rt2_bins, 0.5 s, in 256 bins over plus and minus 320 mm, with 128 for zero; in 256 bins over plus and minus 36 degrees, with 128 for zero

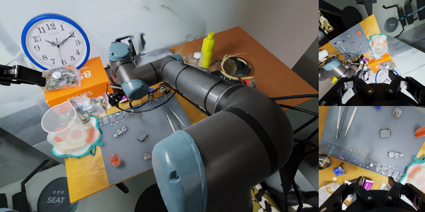R 574 200 76, 5 14 -99, -74 67 5, 87. L 377 355 432, 49 -2 -87, 2 100 -1, 88. Camera 85 -1 769, 56 4 -83, 4 -100 -2

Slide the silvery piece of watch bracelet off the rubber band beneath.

0 100 130 119 112 131 110 0 128 128 128 128 128 128 0
